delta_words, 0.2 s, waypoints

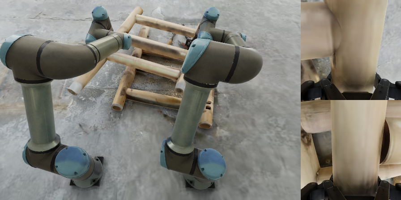R 302 830 885, -7 98 18, -93 -13 35, 71. L -232 826 916, 1 95 31, -90 -12 41, 76. Camera 952, 2 85 52, 100 -2 0

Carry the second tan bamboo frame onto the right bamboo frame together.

R right 13 down 4 tipaway 0 close 40 L right 12 down 3 away 1 tipaway 0 close 40
